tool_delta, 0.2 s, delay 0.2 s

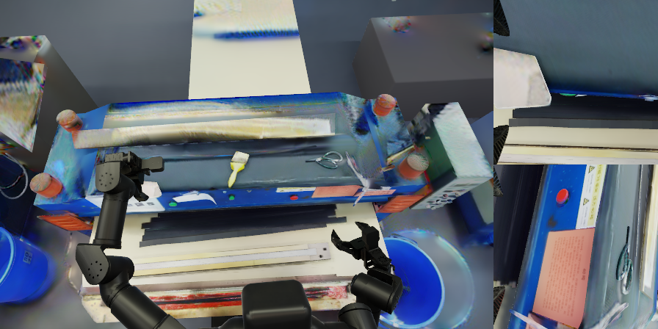R 371 1140 321, -24 57 78, 95 -1 31, 95. L -418 1083 460, 8 100 3, 10 2 -99, 95. Camera 1450, -1 89 46, 100 1 0

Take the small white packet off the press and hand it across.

L496498502498499502500
